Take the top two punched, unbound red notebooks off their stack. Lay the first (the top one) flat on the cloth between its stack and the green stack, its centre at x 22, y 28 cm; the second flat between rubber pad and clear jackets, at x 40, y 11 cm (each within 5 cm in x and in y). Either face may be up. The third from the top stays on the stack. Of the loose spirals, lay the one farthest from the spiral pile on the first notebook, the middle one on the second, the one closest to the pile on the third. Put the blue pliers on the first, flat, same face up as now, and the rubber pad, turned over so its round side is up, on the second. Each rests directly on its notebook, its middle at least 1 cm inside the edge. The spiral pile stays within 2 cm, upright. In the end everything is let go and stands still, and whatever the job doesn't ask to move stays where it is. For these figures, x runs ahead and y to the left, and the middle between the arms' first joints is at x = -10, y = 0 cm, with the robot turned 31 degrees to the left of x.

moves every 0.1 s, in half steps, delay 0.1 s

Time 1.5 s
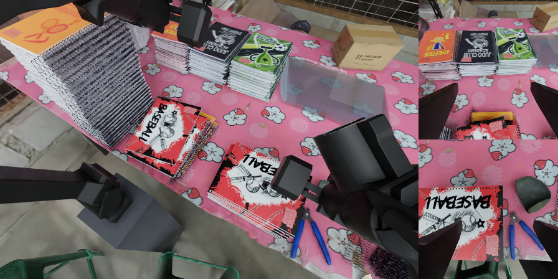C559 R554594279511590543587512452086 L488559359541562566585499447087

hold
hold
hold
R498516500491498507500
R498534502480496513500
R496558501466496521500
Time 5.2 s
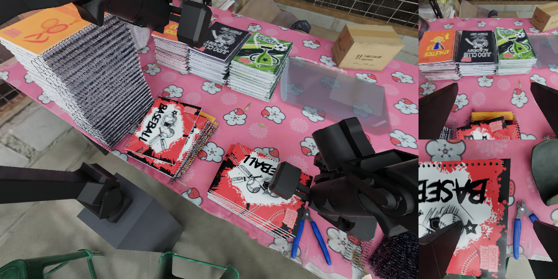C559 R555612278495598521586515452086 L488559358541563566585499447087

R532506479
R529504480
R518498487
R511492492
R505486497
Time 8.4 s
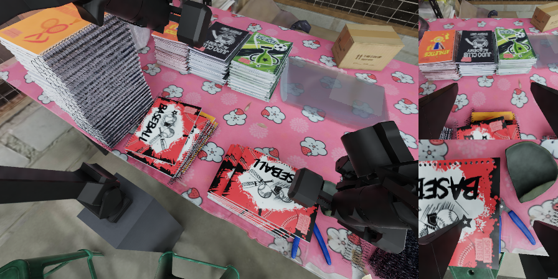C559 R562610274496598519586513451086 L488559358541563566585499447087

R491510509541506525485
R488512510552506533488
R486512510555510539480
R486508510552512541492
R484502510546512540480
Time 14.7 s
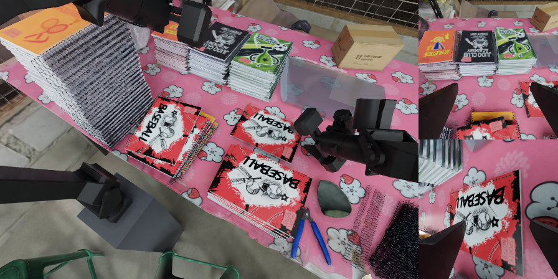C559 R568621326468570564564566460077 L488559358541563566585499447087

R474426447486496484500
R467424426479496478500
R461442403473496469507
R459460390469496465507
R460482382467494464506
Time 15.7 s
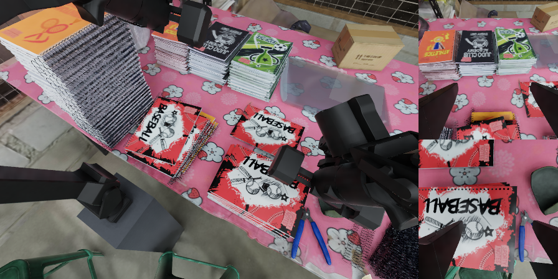C559 R553602284498595530586517452084 L488559358541563566585499447087

R499504480
R499502492
hold
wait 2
R500518500493502503500
R500536500485502508500
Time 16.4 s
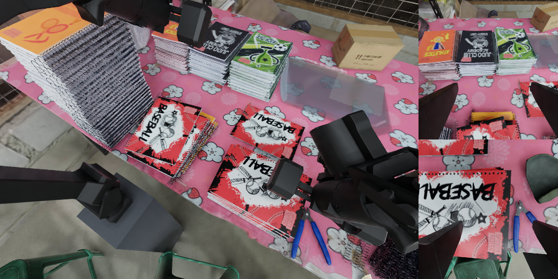C559 R552604278501596528587513452084 L488559358541563566585499447087

R502546500485500508500
R498550500489500504500
R500538500
R500528500
R505514497
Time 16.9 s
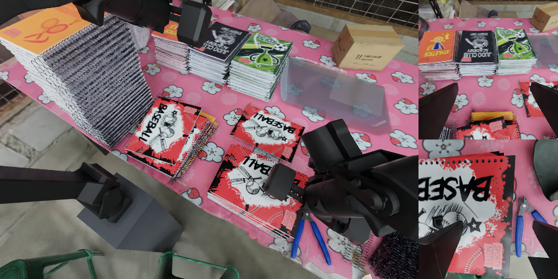C559 R553613278497598519586512450084 L488559358541563566585499447087

R513510492
R523508485
R529508480
R534508479
R534506479
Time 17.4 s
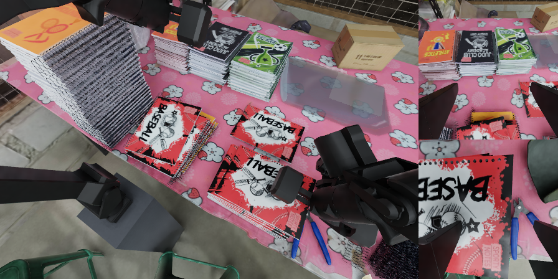C559 R556614277495598522585515450087 L488559358541563566585499447087

R527508480
R521508485
R512506490
R507506493
R503506494
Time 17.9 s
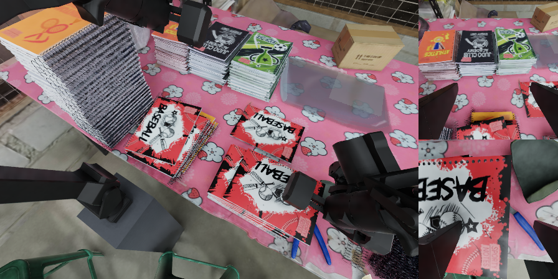C559 R561614274495597522585516450087 L488559358541563566585499447087

R503506494
R503506494
R503504496
R505506495
R503504496
R503502496
R503500494
R503492496500500500500
R502486498504500503500
R500490502524504514486
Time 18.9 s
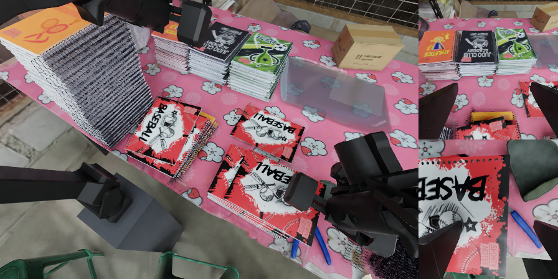C559 R561613273496598521585514450087 L488559358541563566585499447087

R495498505540506527487
R493508507553510535483
R493510507557512537488
R489508508554512541478
R484504510550512542493
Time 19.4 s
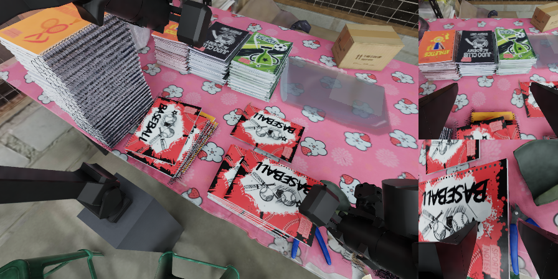C559 R561614274479583552575548455049 L488559358541563566585499447087

R485494508537510534486
R489490504525506522500
R493462505513504510500
R493446503504502503505
R487420506
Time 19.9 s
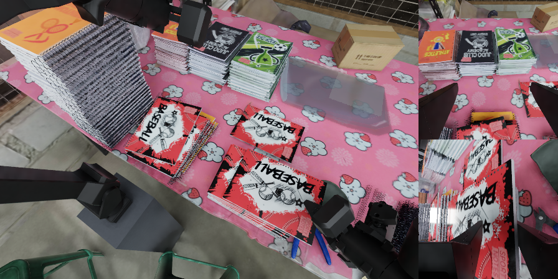C559 R558611275467557575557576467036 L488559358541563566585499447087

R482412509
R478412513502498502495
R476424512502500502495
R480448509500500500482
R487466508500500500488
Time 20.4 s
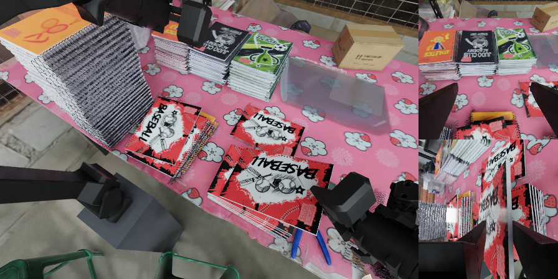C559 R553592278466557575556576467025 L488559358541563566585499447087

R489476506500500500484
R489476506
R489480504500500500492
R491484505
R495494503
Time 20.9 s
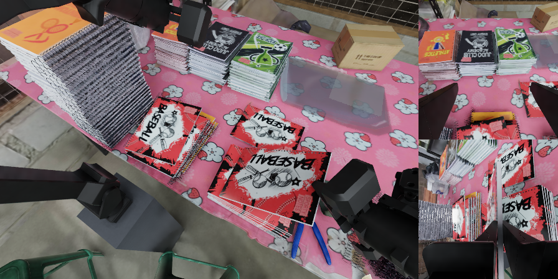C559 R550586279466557575556576468004 L488559358541563566585499447087

R500498502
R500500502
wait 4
R502488502
R504478501
R522454516498500498498
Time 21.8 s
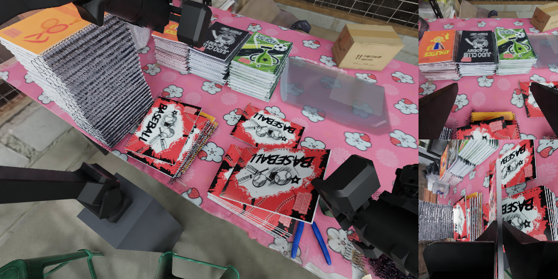C559 R550585280466557575556576467003 L488559358541563566585499447087

R538436530497500495498
R561434552496498489498
R577444565494498485498
R590462573491498480498
R593474576489496478498
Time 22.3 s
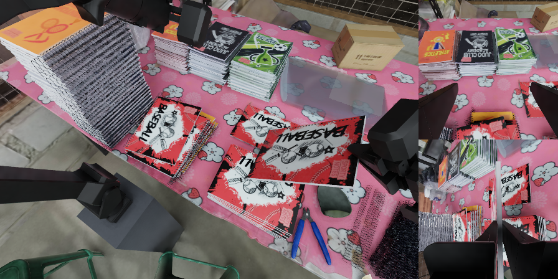C559 R562572290470562572561571465003 L488559358541563566585499447087

R595492578488496476498
R597500580488498476498
R595514580489498478498
R593522580489496478498
R586542572491498482498
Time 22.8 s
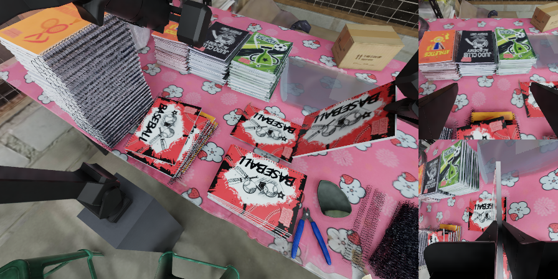C559 R588572312482575564575553460003 L488559358541563566585499447087

R576556567492498485498
R553564547495498491509
R533564532499500494500
R514550514500500498514
R505538505500500500510
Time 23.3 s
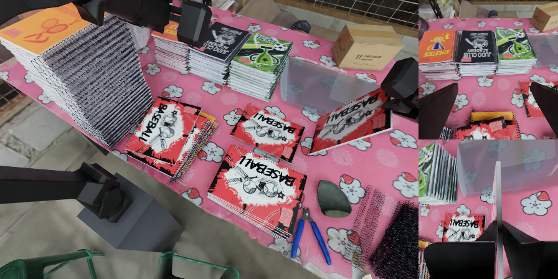C559 R602585324488579560581543459003 L488559358541563566585499447087

R515538494496498499520
R524546488494498501512
R537562482489496502524
R542576480488494502512
R542584480486492502523
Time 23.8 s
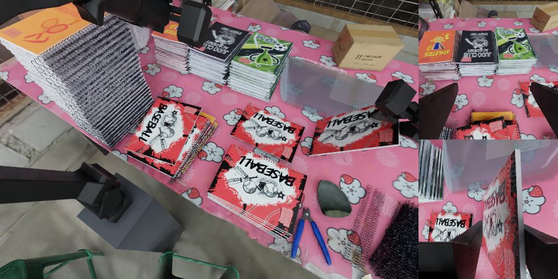C559 R608599322486582556581542458041 L488559358541563566585499447087

R540586480483494503513
R533586485485494504522
R528586488485494504511
R524570490489496502512
R524554490494498501500
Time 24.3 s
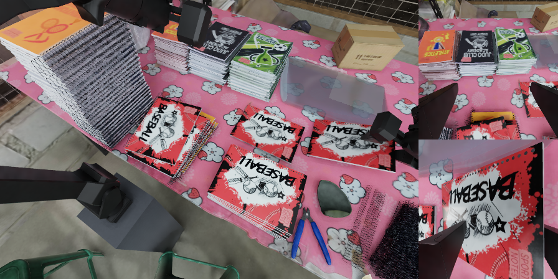C559 R616618317482587545582539458075 L488559358541563566585499447087

R526528488
R529514486
R520504489
R515500492
R507500497
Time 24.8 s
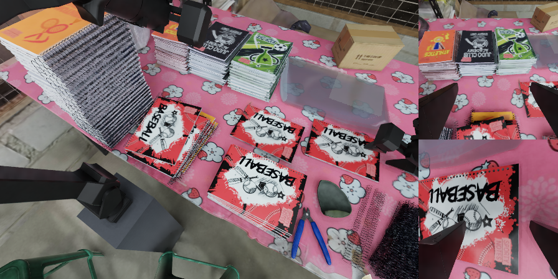C559 R623625314481588543582539457077 L488559358541563566585499447087

hold
hold
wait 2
R498488500
R498476500
R484452487501496496500
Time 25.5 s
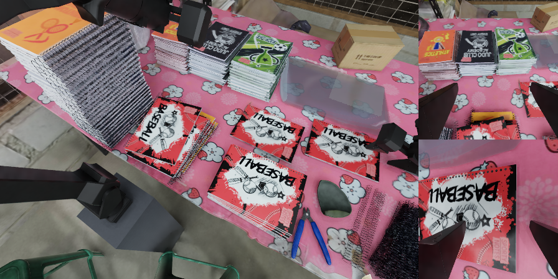C559 R623625314480588542582539457077 L488559358541563566585499447087

R469430479501492494500
R442436454504484488492
R423450435506476485492
R406482416507468479480
R401500409508464475487
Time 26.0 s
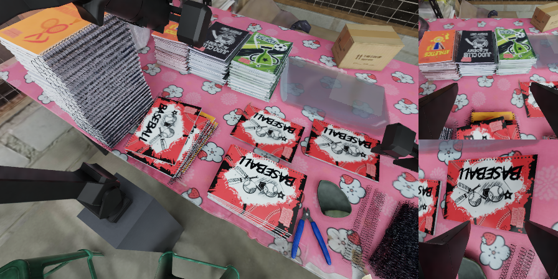C559 R610610304482588543590533471063 L488559358541563566585499447087

R398520405508462473476
R399524407508462473492
R399530407508464475483
R399530407508466477500
R404530414507472481493
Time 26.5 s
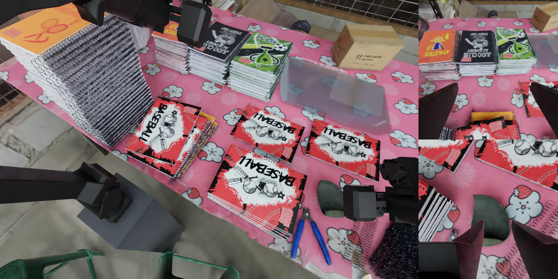C559 R585613281487588545599512505027 L488559358541563566585499447087

R411528421506478485505
R436520445503488492500
R459514465501494496500
R482506485
R495502493
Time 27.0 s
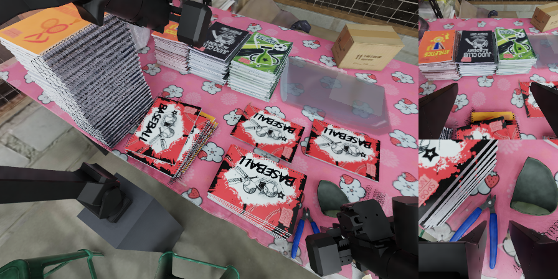C559 R568618266488588547598503520026 L488559358541563566585499447087

hold
hold
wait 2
R500514500
R500526500
R500540500
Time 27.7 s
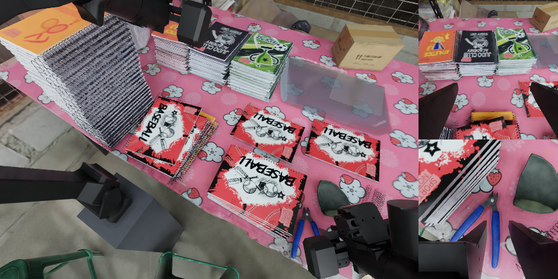C559 R568618266488588547598503520026 L488559358541563566585499447087

R502548502
R502544500
R500532500
R500518500
R500510500
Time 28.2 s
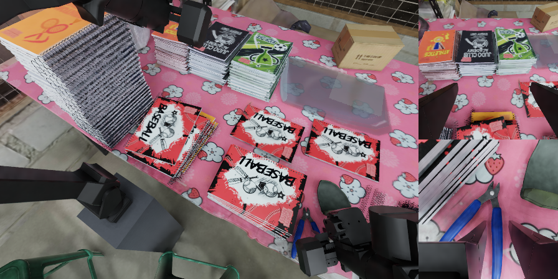C559 R568628266489588547598503519026 L488559358541563566585499447087

R500502502500498500474
R500502500500498500474
R500502500500500500488
R500500500500500500489
R500500500500500500489
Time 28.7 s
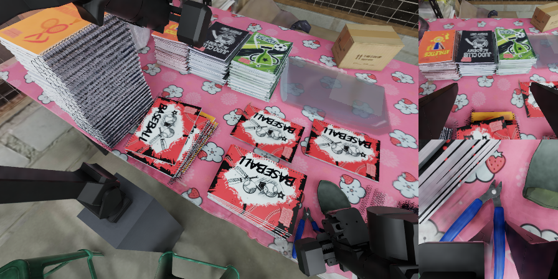C559 R568629266488587547598503520011 L488559358541563566585499447087

R500500500500500500489
R500490498
R500478498
R503442496
R505414497502502500490
R511396518502506500490
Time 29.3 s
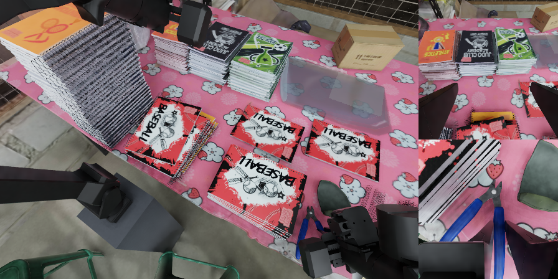C559 R569622265488588547598503520011 L488559358541563566585499447087

R520392542500510500490
R521410582502514500490
R519436608502516500490
R508466629502516500490
R499484635500516502490
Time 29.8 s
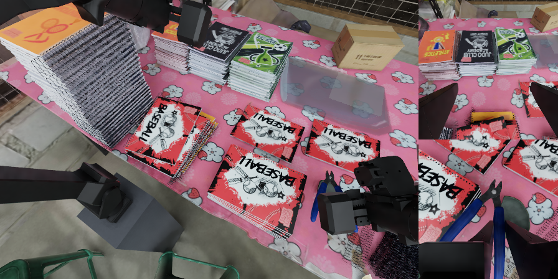C559 R572602283493587548600502510011 L488559358541563566585499447087

R486504636500518502490
R477514634502520500490
R463528628502518500490
R458534625502516502490
R447546615502516502490
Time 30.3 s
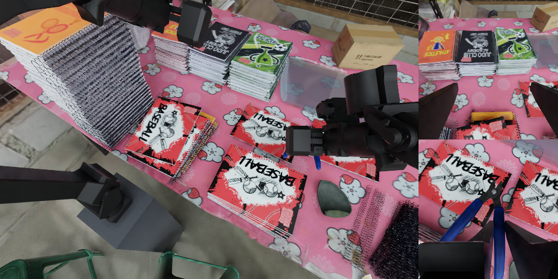C559 R567607315500588548600503494011 L488559358541563566585499447087

R436552609502514500490
R437560589500510500490
R440564573500506500490
R461558544
R478548523
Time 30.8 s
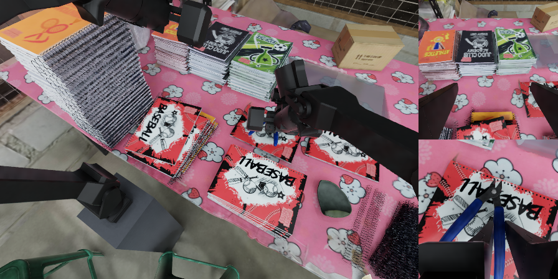C559 R552622337505588547599502486011 L488559358541563566585499447087

R492526509
R499512506
R500502502502500500515
R500502500502500500515
R500500500500500500515
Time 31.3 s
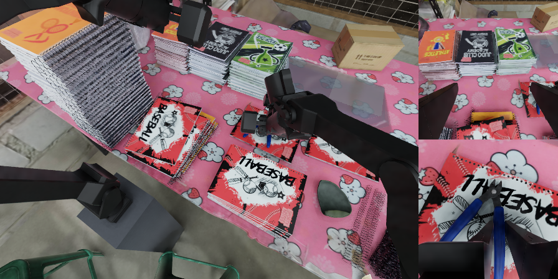C559 R551628339505588548599502485020 L488559358541563566585499447087

hold
hold
hold
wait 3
R500490498
R500482498
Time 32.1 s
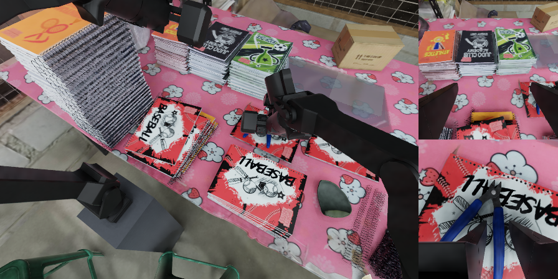C559 R551628339505588548599502485026 L488559358541563566585499447087

R507460483501506504500
R515440468503512509500
R530430442505526517500
R537430423506538525500
R547442406508554536500
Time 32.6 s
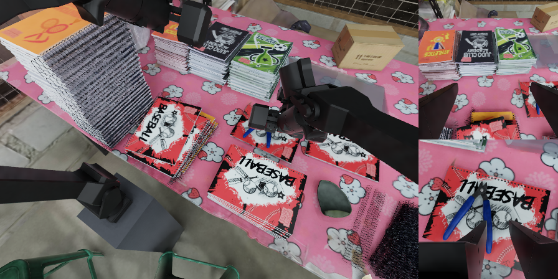C559 R555615331505587549596510473026 L488559358541563566585499447087

R551456397510562540500
R554476389511570546500
R554488387512574549500
R553506385512576549505
R549518384512576549506
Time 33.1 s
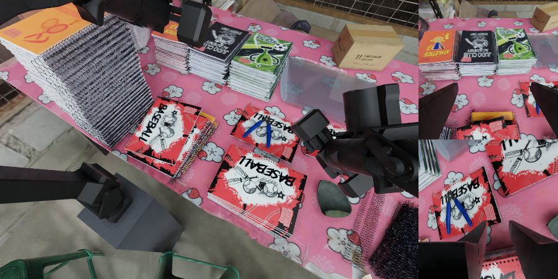C559 R566606307505584554561540432026 L488559358541563566585499447087

R539534383511568544505
R535540384510562540500
R525544395507548530500
R515546405506536523500
R506536434504520513500
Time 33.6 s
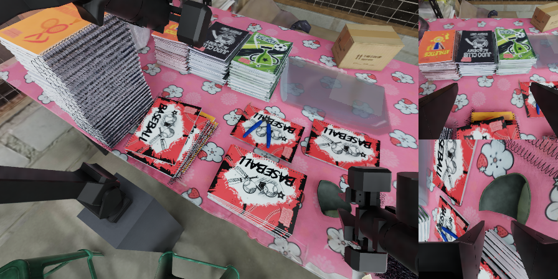C559 R576614276510581557495558419031 L488559358541563566585499447087

R502526460501510506500
R501510484
R501504494
hold
hold
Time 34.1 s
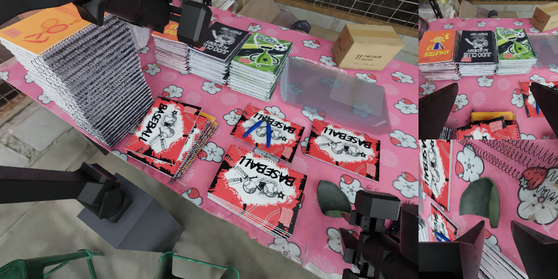C559 R577618268510581558487559420031 L488559358541563566585499447087

hold
R501510508
R504518515
R506530523
R506538527
R504534523
R503526519
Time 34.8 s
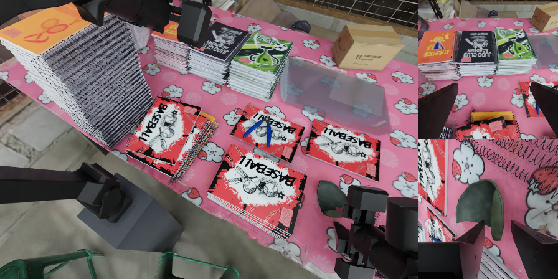C559 R578623272511581558487559420031 L488559358541563566585499447087

R502516511
R503508507
R502504502500500500469
R500502500500500500469
R500500500500500500483
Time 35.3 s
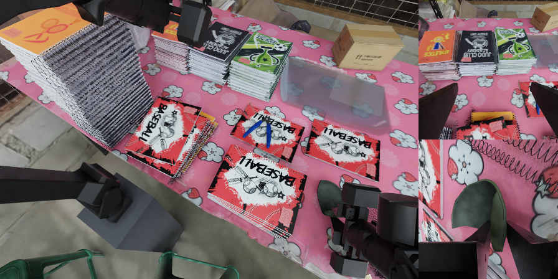C559 R578627275510581558487559420017 L488559358541563566585499447087

R500502498500500500487
R500502500500500500488
R498502500500500500488
hold
R500488500
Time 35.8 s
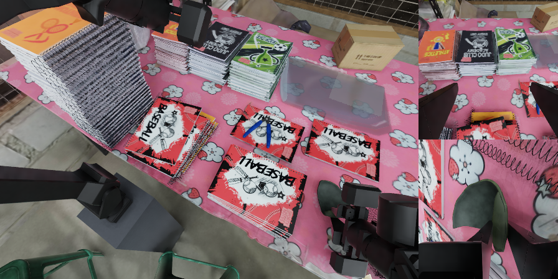C559 R578627275510581558487559421013 L488559358541563566585499447087

R500478500
R508448515500486486490
R513424532502472472490
R522420550506448448490
R529426561509432431490
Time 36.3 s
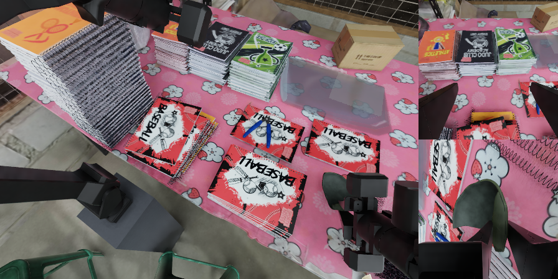C559 R580617279512579560506560420013 L488559358541563566585499447087

R530442564507422418490
R529452561507422416490
R527464559504426413490
R529464561503430407490
R525470559501434405490
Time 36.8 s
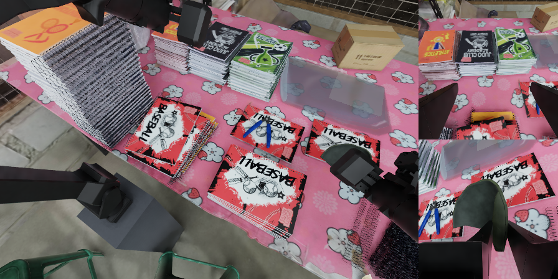C559 R588605294515565574585530456013 L488559358541563566585499447087

R527472559501438403490
R529478559500442401490
R527478561498444398490
R528482563494448396490
R528486565492452395490
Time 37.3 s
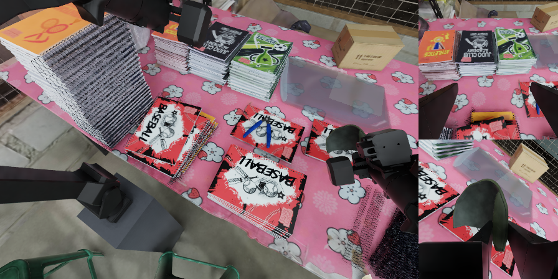C559 R594600310519550584586451510013 L488559358541563566585499447087

R531494572491458393490
R532500576489460393490
R533520574491466405490
R531536572493472420490
R518542550495484453490
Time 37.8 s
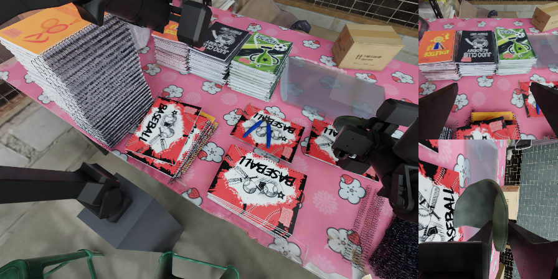C559 R600601326524539589516408536013 L488559358541563566585499447087

R512538528500492478490
R504526511
R501514504
hold
hold
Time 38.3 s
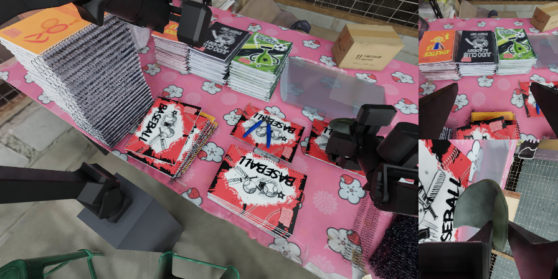C559 R603611333524535590493408538013 L488559358541563566585499447087

R500496502
hold
R500496502
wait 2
R499502496498500500509
R495504491496500501500
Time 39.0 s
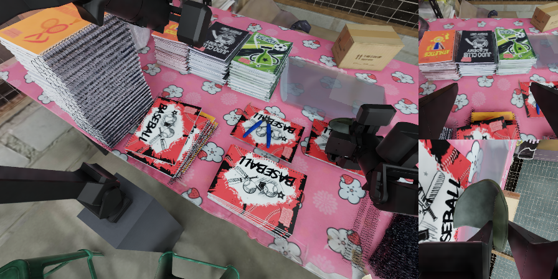C559 R603610333524535591493408538013 L488559358541563566585499447087

R495510483489500502500
R494514475485500504500
R491522470478502509514
R491528470471502514500
R492534472460506524525
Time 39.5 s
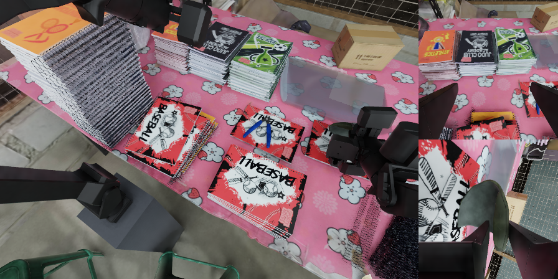C559 R601611329523543587496411545020 L488559358541563566585499447087

R496536477453510531514
R496540477453510529521
R495532481460508522510
R490524472473504514509
R490516464485502506500
